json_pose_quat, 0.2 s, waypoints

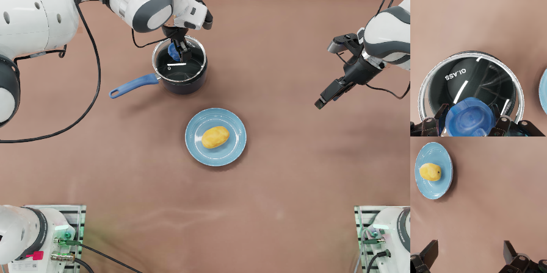R 343 -299 183, -29 41 -86, 50 -71 -50, 86. L 532 122 153, 0 -1 -100, -89 -46 1, 60. Camera -47 34 1049, 32 1 -95, 0 -100 -1
{"right": {"position": [0.343, -0.299, 0.183], "rotation": [0.248, -0.920, -0.292, 0.077], "gripper": 0.086}, "left": {"position": [0.532, 0.122, 0.153], "rotation": [0.004, 0.855, -0.518, 0.002], "gripper": 0.060}}

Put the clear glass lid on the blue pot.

{"right": {"position": [0.343, -0.299, 0.184], "rotation": [0.249, -0.921, -0.291, 0.077]}, "left": {"position": [0.535, 0.118, 0.155], "rotation": [0.003, 0.854, -0.520, -0.003], "gripper": 0.021}}
